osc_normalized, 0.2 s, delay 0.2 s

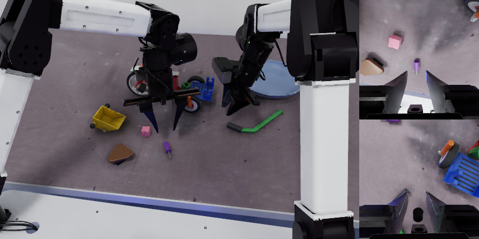R 375 -137 45, -14 32 -94, 91 40 0, 31. L 266 4 59, -24 -11 -96, 39 -92 1, 36. Camera -250 -122 550, 74 13 -66, 17 -99 -1

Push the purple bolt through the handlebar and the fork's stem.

[0.000, 0.000, 0.000, 0.000, 0.000, 0.000, 0.28, -0.021, 0.000, -0.089, -0.016, -0.012, -0.003, 0.17]
